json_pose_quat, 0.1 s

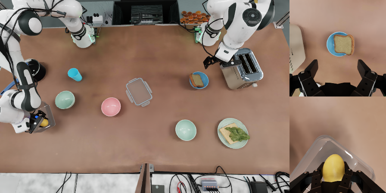R 700 -715 25, 0 0 -100, 92 -39 0, 54. L 410 406 273, 0 1 -100, 17 -99 -1, 88. Camera 859 21 1038, -32 -2 -95, 0 100 -2
{"right": {"position": [0.700, -0.715, 0.025], "rotation": [0.001, -0.834, -0.552, -0.001], "gripper": 0.054}, "left": {"position": [0.410, 0.406, 0.273], "rotation": [0.003, -0.996, -0.085, 0.000], "gripper": 0.088}}

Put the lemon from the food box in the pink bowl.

{"right": {"position": [0.698, -0.715, 0.028], "rotation": [0.002, -0.834, -0.552, 0.002], "gripper": 0.015}}
